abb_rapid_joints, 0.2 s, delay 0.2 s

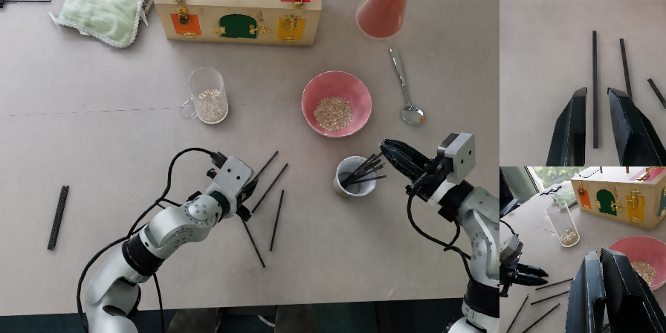R joints -32 -64 -9 5 62 46 45, 349 -195 213, 65 73 -22, 67 -68 -30, 2. L joints -44 33 -34 -9 -64 56 19, 331 15 34, 57 -50 -65, -60 -79 8, 16. Camera 158 2 860, 23 2 -97, 4 -100 -1
T_ROB_R: MoveAbsJ [-31.8,-63.8,-8.5,5.0,62.1,45.6,45.4], vmax, fine, tool0;
T_ROB_R: g_MoveTo 2.0;
T_ROB_L: MoveAbsJ [-43.9,33.1,-33.8,-9.0,-63.7,56.3,19.2], vmax, fine, tool0;
T_ROB_L: g_MoveTo 16.2;

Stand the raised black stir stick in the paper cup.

T_ROB_R: MoveAbsJ [-27.0,-59.7,-7.0,4.5,58.6,39.3,45.9], vmax, fine, tool0;
T_ROB_R: g_MoveTo 0.0;
T_ROB_L: MoveAbsJ [-43.3,30.2,-38.6,-1.0,-56.3,48.8,13.8], vmax, fine, tool0;
T_ROB_L: g_MoveTo 17.2;
